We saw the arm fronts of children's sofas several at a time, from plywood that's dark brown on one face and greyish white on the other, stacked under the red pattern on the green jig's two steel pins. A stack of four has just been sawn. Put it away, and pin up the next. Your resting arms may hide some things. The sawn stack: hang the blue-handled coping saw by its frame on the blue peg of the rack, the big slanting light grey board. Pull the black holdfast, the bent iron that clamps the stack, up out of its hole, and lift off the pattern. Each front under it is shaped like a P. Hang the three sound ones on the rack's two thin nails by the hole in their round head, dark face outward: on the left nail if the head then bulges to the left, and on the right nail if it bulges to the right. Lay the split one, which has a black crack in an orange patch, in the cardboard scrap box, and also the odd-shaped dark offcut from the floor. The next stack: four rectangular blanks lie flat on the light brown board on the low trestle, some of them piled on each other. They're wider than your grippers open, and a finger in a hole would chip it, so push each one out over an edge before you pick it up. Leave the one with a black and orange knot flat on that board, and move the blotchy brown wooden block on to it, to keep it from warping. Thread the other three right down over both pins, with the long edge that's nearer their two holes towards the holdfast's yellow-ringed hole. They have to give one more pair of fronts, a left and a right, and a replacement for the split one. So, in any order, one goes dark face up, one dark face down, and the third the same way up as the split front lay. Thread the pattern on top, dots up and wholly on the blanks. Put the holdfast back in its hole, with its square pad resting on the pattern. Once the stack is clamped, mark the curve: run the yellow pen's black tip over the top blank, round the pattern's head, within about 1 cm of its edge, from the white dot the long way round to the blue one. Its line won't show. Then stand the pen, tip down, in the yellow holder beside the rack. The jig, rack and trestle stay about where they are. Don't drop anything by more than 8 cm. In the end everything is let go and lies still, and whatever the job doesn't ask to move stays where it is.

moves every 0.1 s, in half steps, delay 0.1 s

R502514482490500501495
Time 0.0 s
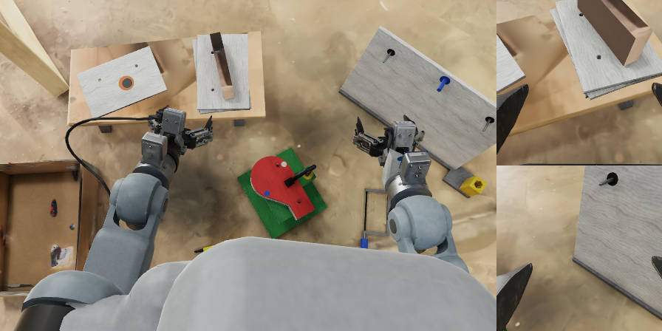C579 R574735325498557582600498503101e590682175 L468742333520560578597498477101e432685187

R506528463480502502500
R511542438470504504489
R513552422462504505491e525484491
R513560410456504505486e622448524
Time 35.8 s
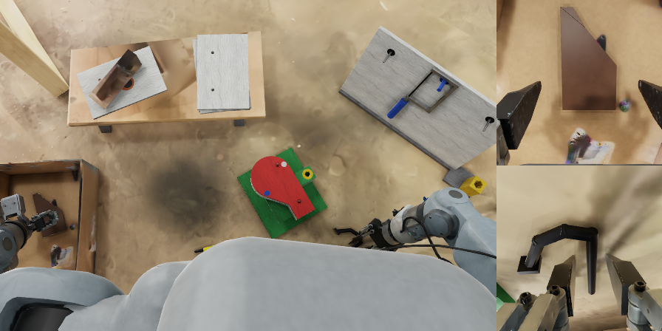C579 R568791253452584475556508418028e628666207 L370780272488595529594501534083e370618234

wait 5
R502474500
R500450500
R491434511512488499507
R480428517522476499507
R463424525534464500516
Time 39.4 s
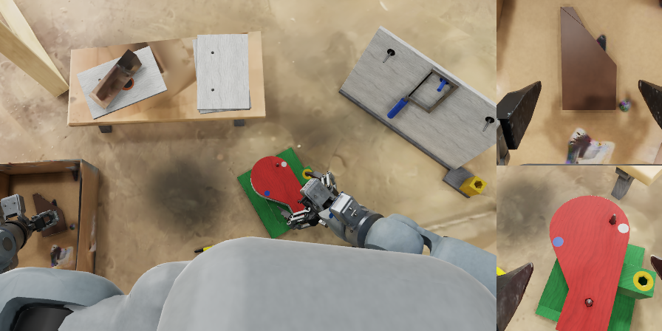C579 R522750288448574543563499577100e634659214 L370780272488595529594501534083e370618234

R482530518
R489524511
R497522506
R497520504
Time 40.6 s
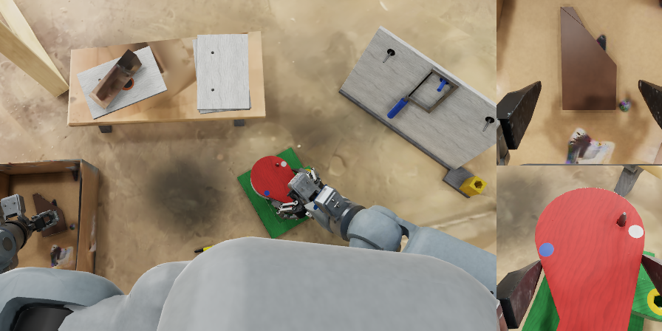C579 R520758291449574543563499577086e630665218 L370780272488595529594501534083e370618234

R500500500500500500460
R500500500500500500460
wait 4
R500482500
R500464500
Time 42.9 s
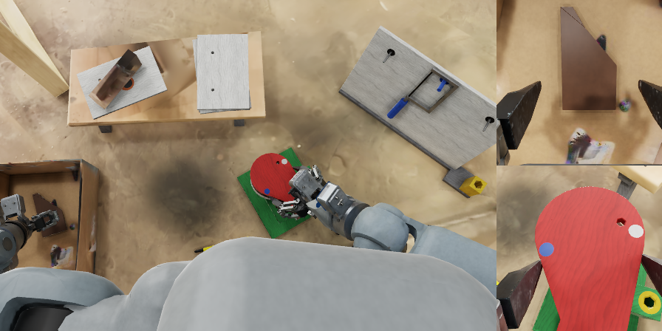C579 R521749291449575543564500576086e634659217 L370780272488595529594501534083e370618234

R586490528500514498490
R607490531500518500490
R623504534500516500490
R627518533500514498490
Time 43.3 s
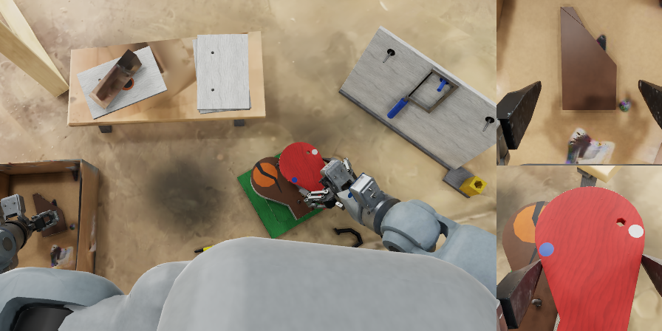C579 R545748298455574549573500568086e639650214 L370780272488595529594501534083e370618234

R613556533500514498490
R594586527500514498490
R562620515498512498490
R535636508498510498490
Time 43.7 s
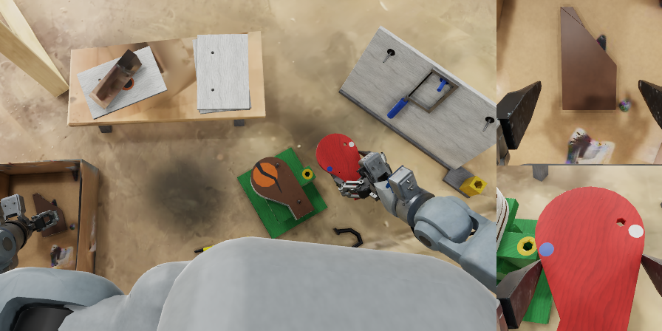C579 R561761304460574554579498562086e639650213 L370780272488595529594501534083e370618234

R518630502496508500490
R522618501496506500490e454574500
R518592502e459558497
R514574498498504498490
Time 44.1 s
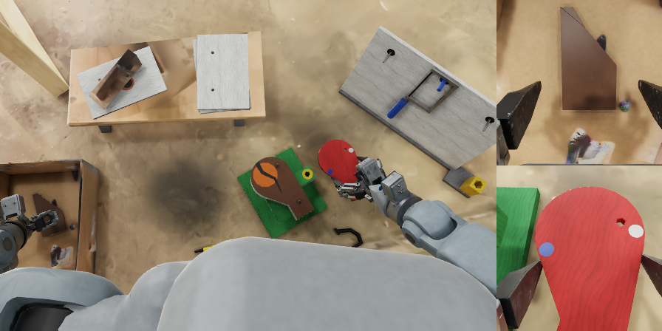C579 R563784305462575554581499559086e632663214 L370780272488595529594501534083e370618234

R508550499
R500536498
R498526498
R496524497
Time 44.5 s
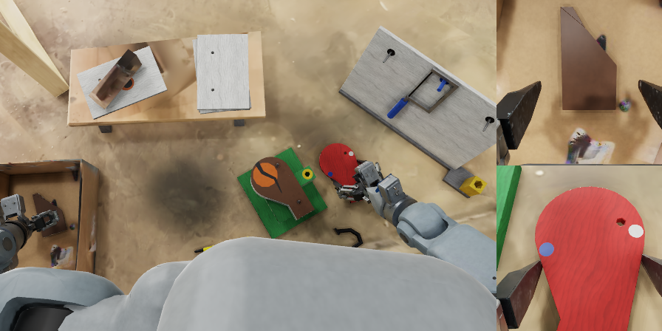C579 R565792306463575554582499557086e628668215 L370780272488595529594501534083e370618234

R494514497
R494506497
R494502497500500502516
R494502497500500502516
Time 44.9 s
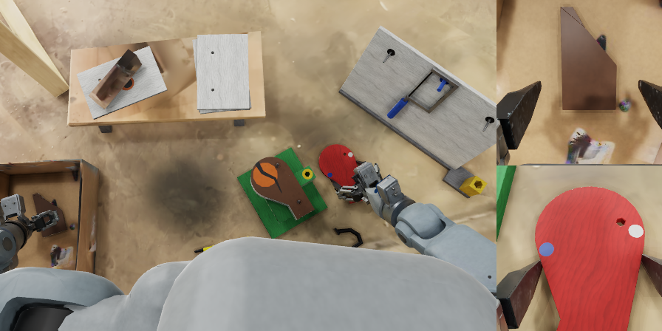C579 R565793306463575555582499557087e627669215 L370780272488595529594501534083e370618234

R494502497500500502514
R496502497500500500505
R498502496
hold
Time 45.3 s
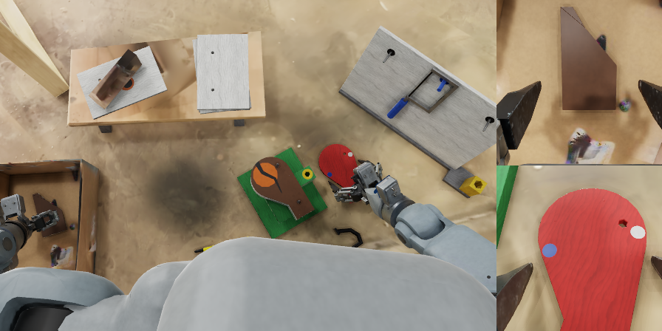C579 R564794305463575555582499557101e627669215 L370780272488595529594501534083e370618234

hold
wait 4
R500476500 L510484503501512494500
R500454500 L521466504505522487500
R502446504 L531442502506536483500
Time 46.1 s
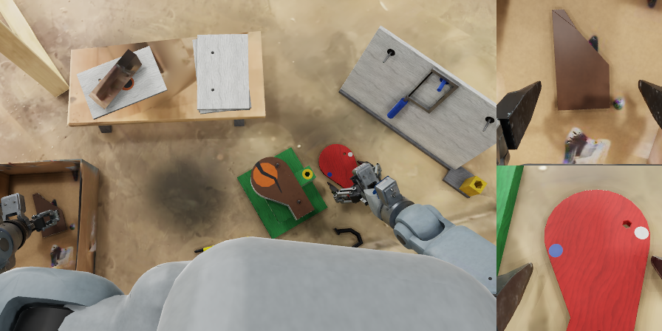C579 R564790305463576554582499557101e628667214 L372776273495595531596496526083e370613237

R500450504 L548428500508548479500
R500472502 L569420504507558477500
R502490504 L589422501507564475500
R504498502 L609438505510562479500
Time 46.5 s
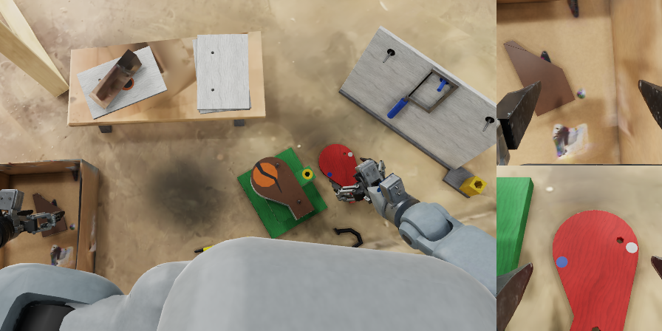C579 R564784305463575554582499558101e631664213 L387760275526591533596479484083e371602243

R504498502 L616454506508558485500
R506498503 L632470508506552485505
R506498503 L631480514509546489505
R504500502 L637486516509544491505
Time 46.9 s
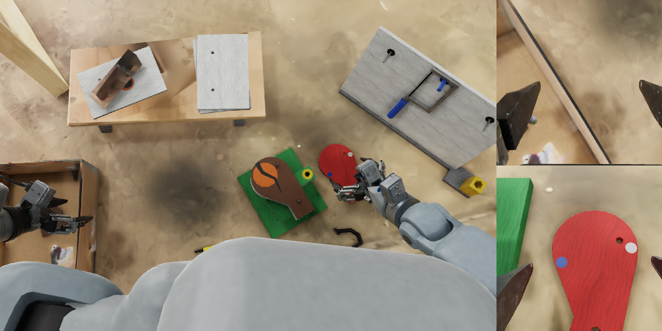C579 R564784305463575555582499557101e631663213 L411753275545586523580473446087e372599245

L641488513507542491500
L641488517509542491500
L639488517509542491500
L639484519509544491505
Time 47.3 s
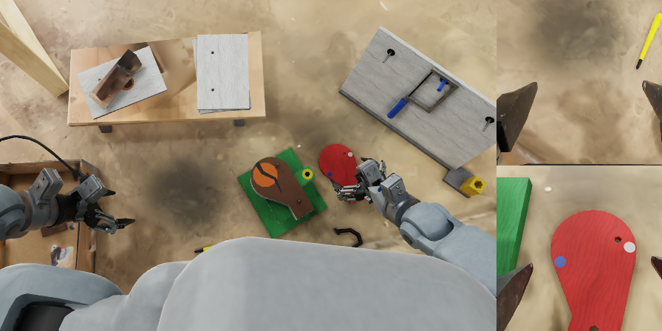C579 R564784305463575555582499557101e631663213 L441752276555583508553473420089e371612238

L638484522511544491505
L638482526511544493506
L638482526511546495500
L639476534516550496500
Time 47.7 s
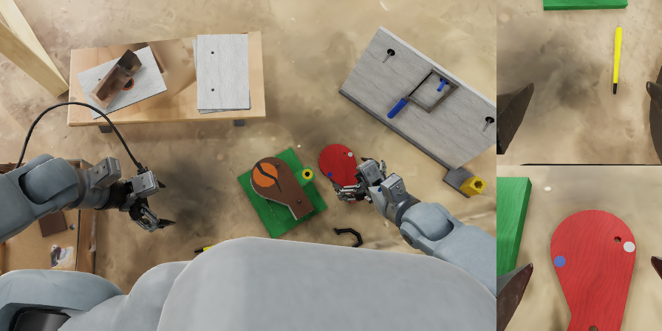C579 R564784305463575555582499557101e631663213 L464751278557582495525476406095e373633234

L637478530516552498500
L639476532518558502500e570634566
L637474532521562506500e586620594
L637472534521562506500
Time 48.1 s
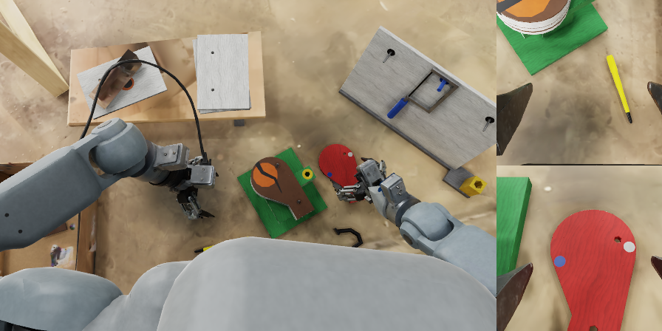C579 R564784305463575555582499557101e631663213 L494747284548586480478490403095e389661247

L631474533521564508500
L612480531521556508505
L598484526519548508505
L566492516513536507500e570494594
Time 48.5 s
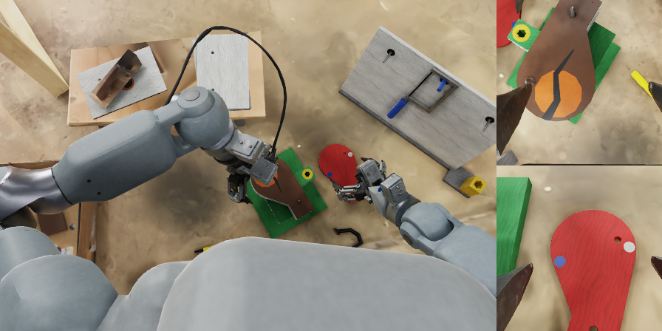C579 R564784305463575555582499557101e631663213 L514744289535591477446499416099e405670266

L546492513508524503500e545480575
L516500512504510503500
L508500503
hold
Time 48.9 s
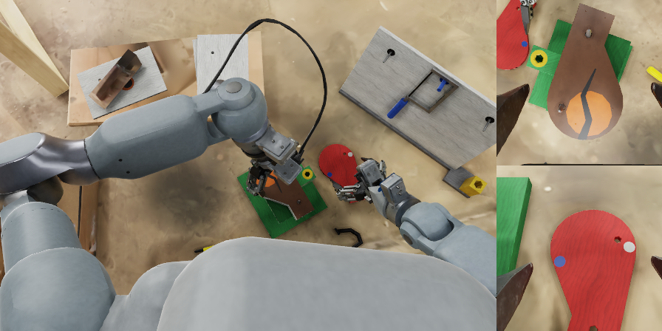C579 R564784305463575555582499557101e631663213 L519743290531592477437501422100e413669277

hold
hold
L506522499
L508544499
L507556493
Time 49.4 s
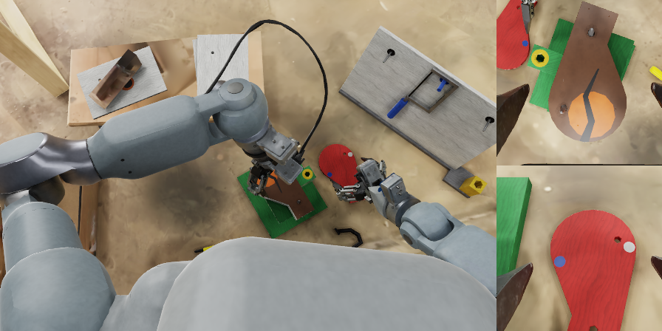C579 R564784305463575555582499557101e631663213 L520747291532592477437502422100e414670277

L507558493e513504505
L505544493e509498509
L500532498
L502522502
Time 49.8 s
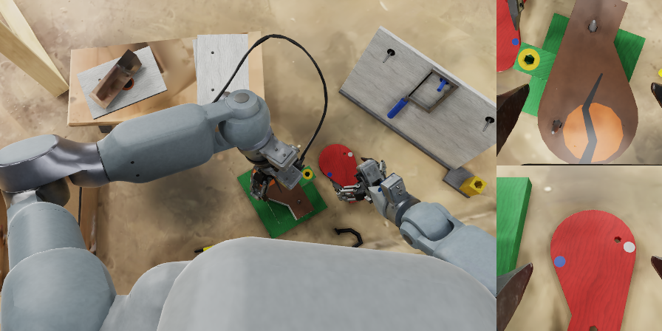C579 R564784305463575555582499557101e631663213 L521756290531592477438501422100e415671277

L502522500
L500524498
L502524496
L500516496
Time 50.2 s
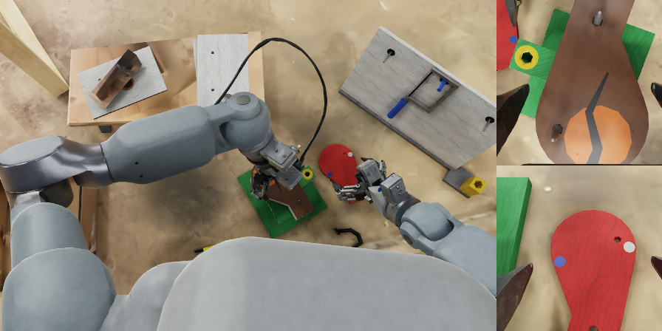C579 R564784305463575555582499557101e631663213 L522760290531592477438501422100e416672277

L500506496
L502502498500500500460e501494506
L502502498500500500460
L498500502500500500460
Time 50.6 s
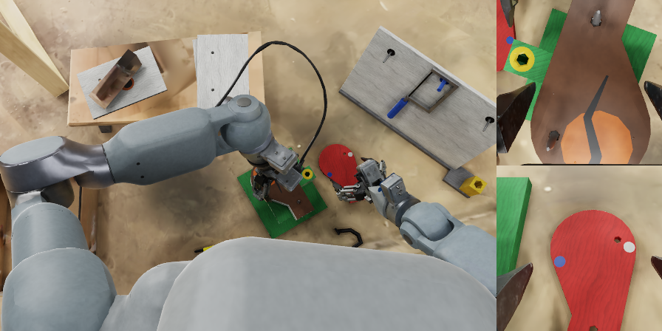C579 R564784305463575555582499557101e631663213 L522761289531592476437501422083e417672277

L498500502500500500460
L498500502500500500460
L500500500500500500460
hold
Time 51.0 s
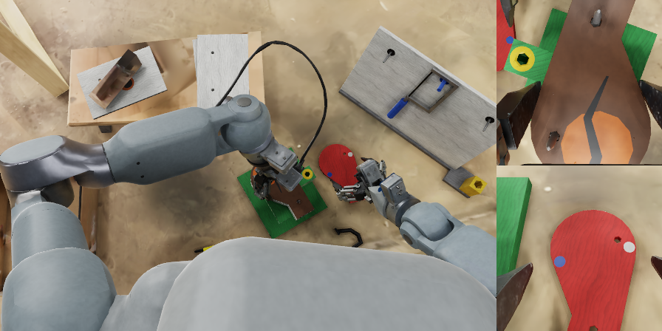C579 R564784305463575555582499557101e631663213 L522761289531592476437501422083e416672277

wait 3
L500486500
L500472500
L500460502
L500456502
L500462502
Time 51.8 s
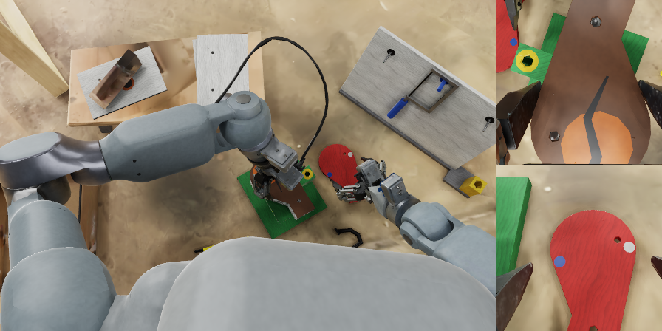C579 R564784305463575555582499557101e631663213 L522754289531592476437501422083e415670278

L502468502
L504482500e497488512
L504492498e499490510
hold
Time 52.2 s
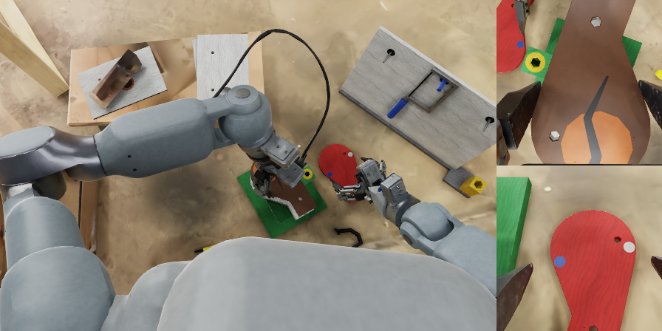C579 R564784305463575555582499557101e631663213 L522751290531592477438501422083e415668280

L502498496
L504498498
L504498498
hold
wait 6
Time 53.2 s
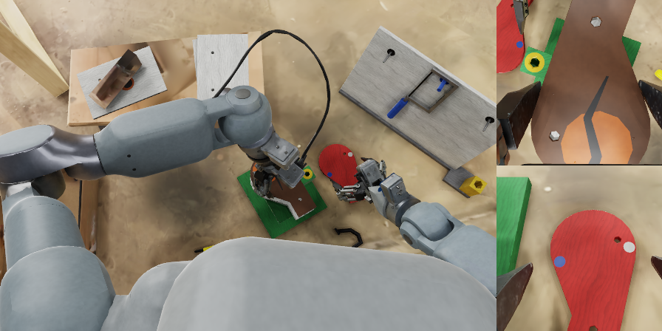C579 R564784305463575555582499557101e631663213 L522750290531592476437501422083e412667279

L474496499500494500490
L449492496500488500490
L411488495500480502490
L392482489500476500490
L378482489500472500490
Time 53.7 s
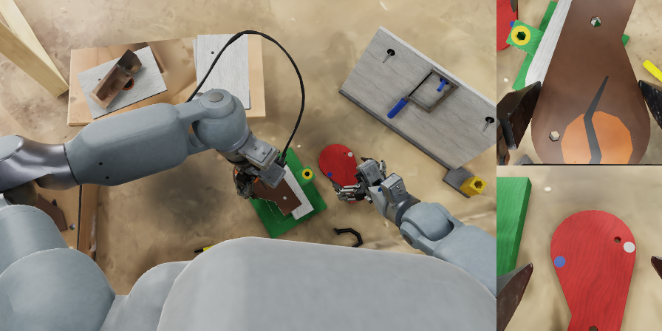C579 R564784305463575555582499557101e631663213 L502747289534592482451501413083e397659268

L376482487500472502490
L372484487500474502490
L372484487500476500490
L370490488500476502490
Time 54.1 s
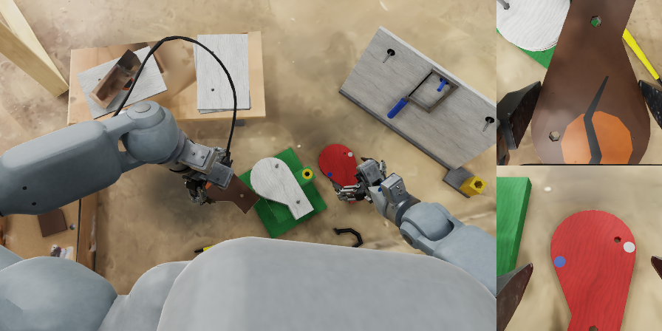C579 R564784305463575555582499557101e631663213 L476744287537592489469502405083e379641252

L370492488500478502490
L367496486500480502490
L366500488500482502490
L364502488500482502490
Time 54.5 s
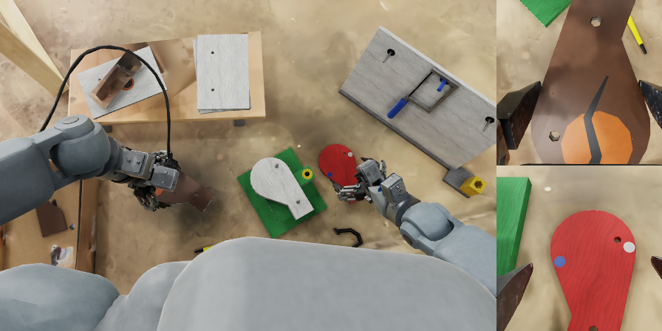C579 R564784305463575555582499557101e631663213 L454743285539592495481503402083e371622241

L358506489500482504490
L357506485498482504490
L359506485498482504490
L357506487498482504490
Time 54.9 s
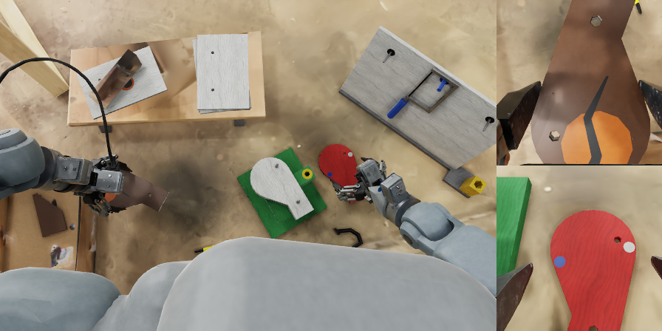C579 R564784305463575555582499557101e631663213 L428743284539592500494503400083e370603235

L357504487498482504490
L354504489498480504490e509452507
L353504487498480504490e508464513
L353516487498482504490
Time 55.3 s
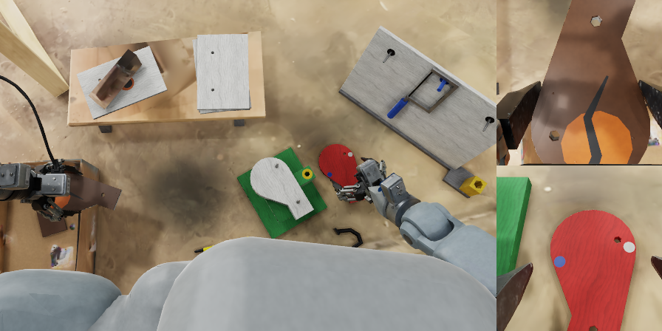C579 R564784305463575555582499557101e631663213 L398743282538592506509503400083e371596234

L356528489500480504490
L374562489500478504490
L392588487498478504490
L428610489498480502490
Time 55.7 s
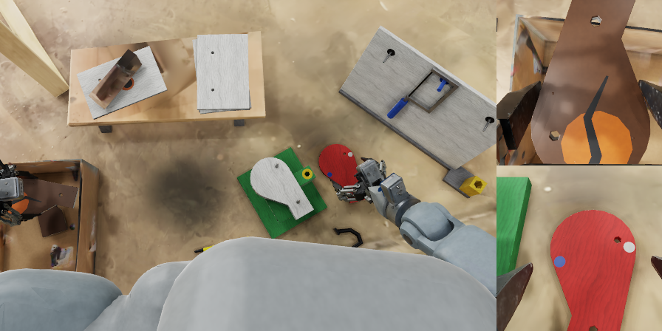C579 R564784305463575555582499557101e631663213 L379754280537592511522503402083e370604236

L443620493498480504490
L461610495500484502490
L465592494500488502490
L467566496500490504490
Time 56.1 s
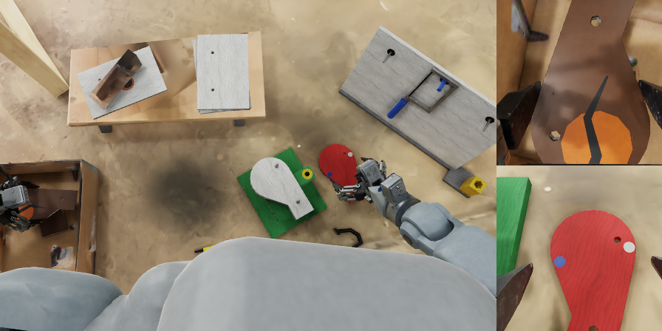C579 R564784305463575555582499557101e631663213 L372777280535592516533503406083e371623238

L477548495498494504490
L483540496
L488542497500498500490
L490538501
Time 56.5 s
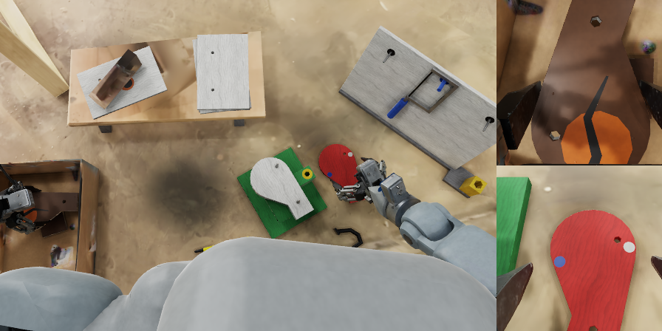C579 R564784305463575555582499557101e631663213 L370787279534593516536503407083e373635238

L488536501
L490518501
L492504501e501508490
L492498501e499500490
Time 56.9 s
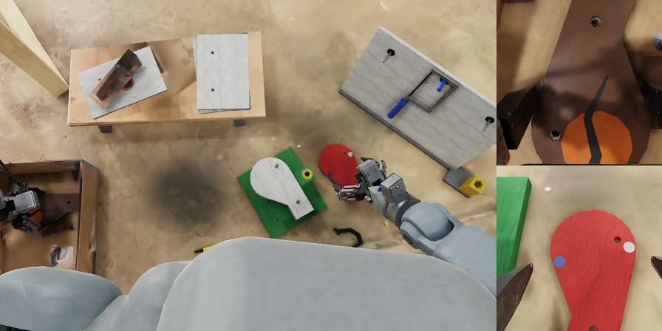C579 R564784305463575555582499557101e631663213 L370791280534593516536503407083e375640239

L494500499
L495500495
L495500495
L496498498
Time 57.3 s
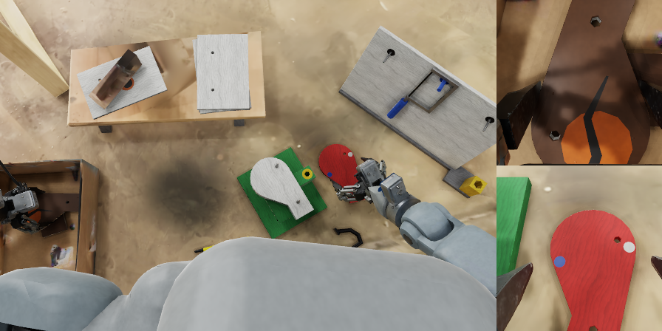C579 R564784305463575555582499557101e631663213 L369791279534593516536503407083e375641238

L496498500
hold
L498498498500500502519
L498500498500500500519
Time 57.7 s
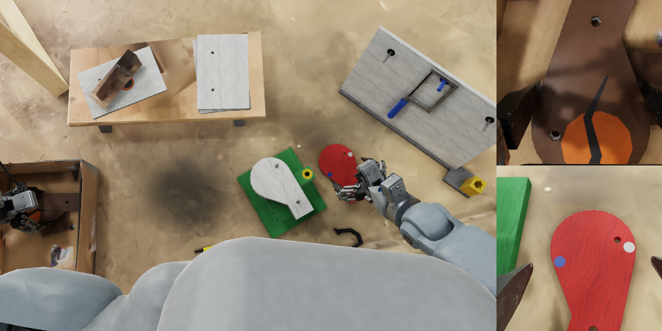C579 R564784305463575555582499557101e631663213 L369791279533593517536504407084e375641238

L502500500500500500516
L502502502500500500506
L504500502
hold
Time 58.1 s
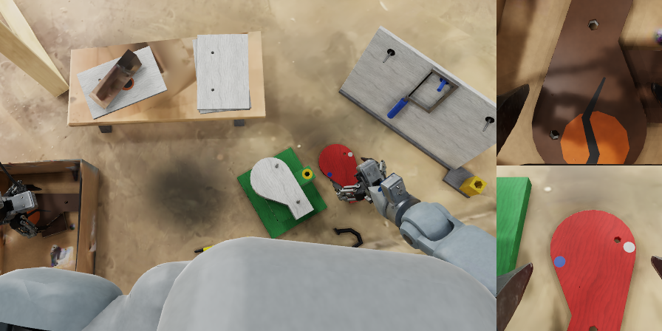C579 R564784305463575555582499557101e631663213 L369791279533593516536503407100e374638238

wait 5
L500476500
L500452500
L508428499
L528420497500504500500
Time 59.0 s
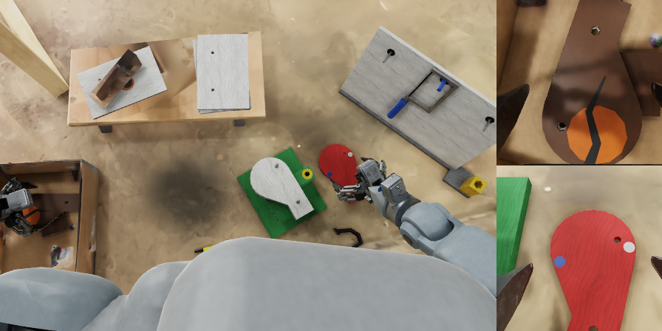C579 R564784305463575555582499557101e631663213 L368782280533593517536504407100e372630237

L566418498498512498500
L591422499498516498500
L612420507500520496500
L614418508500520496500
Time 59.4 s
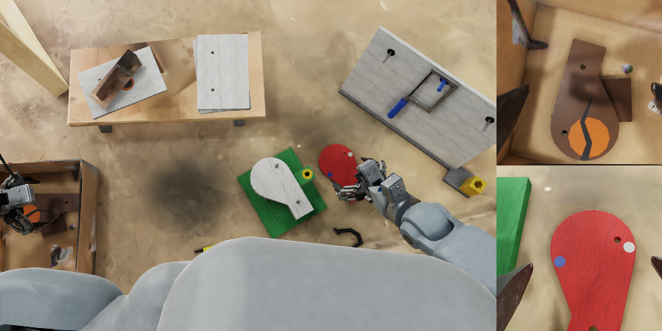C579 R564784305463575555582499557101e631663213 L385764280534593512525503403100e370611237

L618426510500520496500
L622434507500522496500
L630446509500522496500
L630456511500524498500
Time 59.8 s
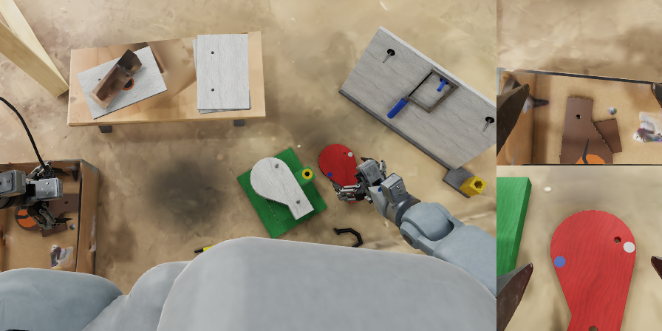C579 R564784305463575555582499557101e631663213 L407752282536593505510502400100e370603236

L636466510500524496500
L639474514502524496500
L638478512502524496500
L636478512500524496500
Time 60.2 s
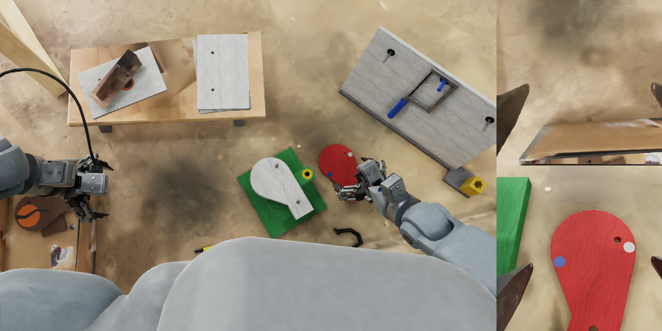C579 R564784305463575555582499557101e631663213 L430748284537593499494502400100e370609237

L634476512500524498500
L635476516502524498500
L635476514502524496500
L633480514502522496500
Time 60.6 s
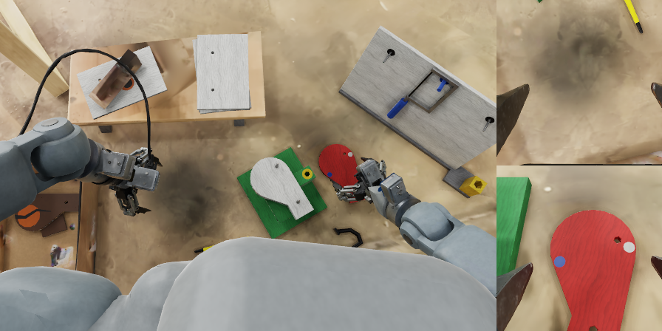C579 R564784305463575555582499557101e631663213 L456744286536593492476501403100e373629241

L631484514502524496500e548636534
L632486512500524498500e564636545
L632492510500522496500
L626498513500524498500
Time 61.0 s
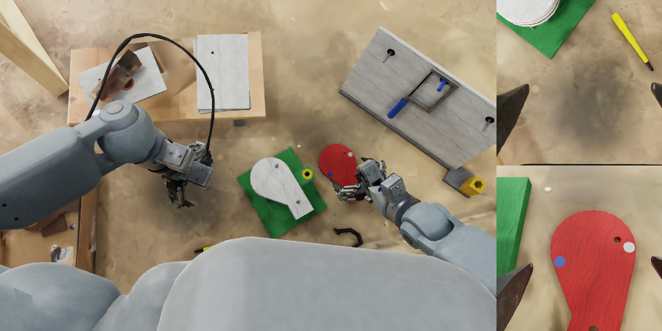C579 R564784305463575555582499557101e631663213 L486742288535592485457501410100e387656253

L624506511498524500500
L626508511500524498500
L612510509500522500500
L599512506498520500500e587520584
